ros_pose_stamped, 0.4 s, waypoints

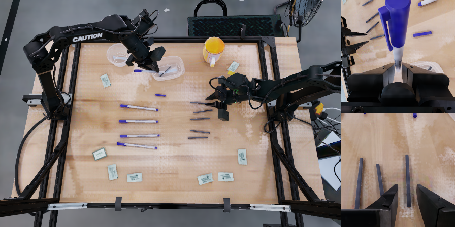R 49 -168 32, 5 76 -65, 100 -7 0, 20. L 143 51 132, -34 -54 -77, 21 75 -62, 8. Camera -309 -17 972, 31 1 -95, 1 -100 -1
right_pose: {position: {x: 0.0494, y: -0.1679, z: 0.0316}, orientation: {x: -0.665, y: -0.618, z: -0.306, w: 0.288}}
right_gripper: {position: 0.0200}
left_pose: {position: {x: 0.1433, y: 0.0506, z: 0.1318}, orientation: {x: -0.157, y: -0.927, z: 0.315, w: 0.129}}
left_gripper: {position: 0.0081}

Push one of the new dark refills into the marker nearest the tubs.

right_pose: {position: {x: 0.0495, y: -0.1679, z: 0.0317}, orientation: {x: -0.665, y: -0.617, z: -0.307, w: 0.288}}
right_gripper: {position: 0.0208}
left_pose: {position: {x: 0.0556, y: 0.0550, z: 0.1385}, orientation: {x: -0.470, y: -0.818, z: 0.312, w: -0.109}}
left_gripper: {position: 0.0000}
